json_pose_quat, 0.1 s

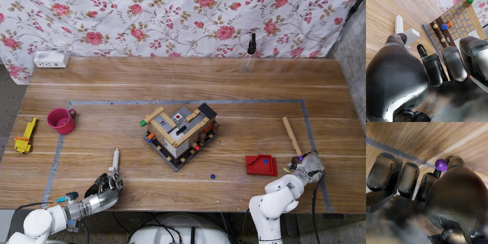R 522 -450 51, 59 0 -81, -15 98 -11, 17, tips 3 -158 236, 3 -184 238, 9 -150 145, 31 -152 139, 49 -153 126. L 429 259 63, 94 4 -33, 4 -100 0, 27, tips -33 153 225, -31 189 223, -17 159 128, 3 163 122, 21 171 111. Camera 109 -12 1041, 49 1 -87, 2 -100 0
{"right": {"position": [0.522, -0.450, 0.051], "rotation": [0.311, -0.087, 0.946, -0.027], "gripper": 0.017, "thumb": [0.003, -0.158, 0.236], "index": [0.003, -0.184, 0.238], "middle": [0.009, -0.150, 0.145], "ring": [0.031, -0.152, 0.139], "little": [0.049, -0.153, 0.126]}, "left": {"position": [0.429, 0.259, 0.063], "rotation": [0.014, -0.816, -0.016, -0.577], "gripper": 0.027, "thumb": [-0.033, 0.153, 0.225], "index": [-0.031, 0.189, 0.223], "middle": [-0.017, 0.159, 0.128], "ring": [0.003, 0.163, 0.122], "little": [0.021, 0.171, 0.111]}}

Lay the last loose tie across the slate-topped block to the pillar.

{"right": {"gripper": 0.000}, "left": {"position": [0.438, 0.259, 0.055], "rotation": [0.013, -0.815, -0.017, -0.578], "gripper": 0.029}}
